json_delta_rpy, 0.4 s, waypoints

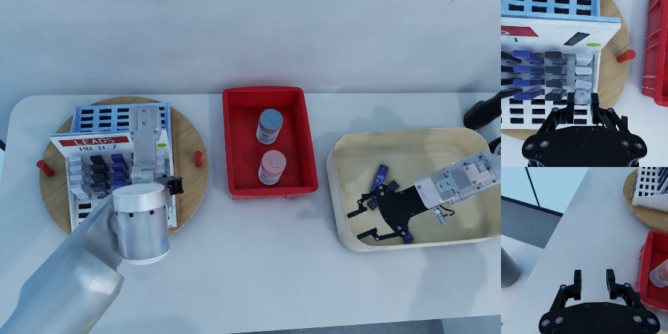R 456 -56 192, -26 79 -55, 93 36 8, 31. L 546 291 153, 51 4 -86, 9 -100 0, 19. Camera 300 203 868, 35 -10 -93, -3 -99 10

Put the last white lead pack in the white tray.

{"right": {"position": {"x": 0.0, "y": 0.0, "z": -0.1}}, "left": {"position": {"x": 0.2, "y": 0.1, "z": -11.0}, "rotation": {"roll": -0.1, "pitch": 0.0, "yaw": 0.1}, "grip": 0.10}}
